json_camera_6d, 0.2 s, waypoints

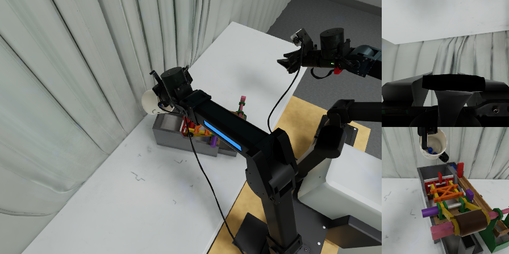R 350 -258 848, -59 -24 77, -73 58 -37, 44. L -114 -128 779, -51 -30 81, -47 -69 -55, 6. Camera 874, -1 -52 -86
{"right": {"position": [0.350, -0.258, 0.848], "rotation": [0.359, 0.777, 0.517, -0.725, 0.581, -0.370], "gripper": 0.044}, "left": {"position": [-0.114, -0.128, 0.779], "rotation": [-0.723, 0.656, -0.216, -0.467, -0.694, -0.547], "gripper": 0.006}}

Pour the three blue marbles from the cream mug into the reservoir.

{"right": {"position": [0.350, -0.258, 0.848], "rotation": [0.359, 0.778, 0.516, -0.726, 0.580, -0.369], "gripper": 0.043}, "left": {"position": [-0.117, -0.131, 0.775], "rotation": [-0.715, 0.662, -0.226, -0.458, -0.687, -0.564], "gripper": 0.000}}
